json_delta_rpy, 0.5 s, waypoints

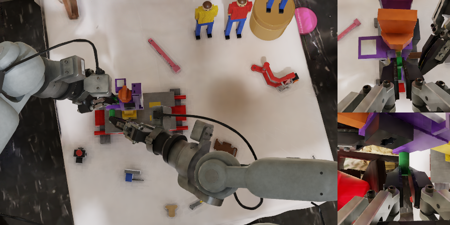R 415 82 137, 63 62 -47, -6 -57 -82, 12. L 451 71 172, -8 -47 -88, -98 19 -1, 6. Camera 107 33 1359, 23 -6 -97, -25 -97 0

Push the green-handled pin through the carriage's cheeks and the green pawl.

{"right": {"position": {"x": 1.2, "y": -0.5, "z": 0.2}, "rotation": {"roll": -0.1, "pitch": -0.4, "yaw": -0.3}, "grip": 0.00}, "left": {"position": {"x": -0.8, "y": -0.2, "z": 0.1}, "rotation": {"roll": 0.0, "pitch": 0.1, "yaw": 0.0}, "grip": 0.20}}
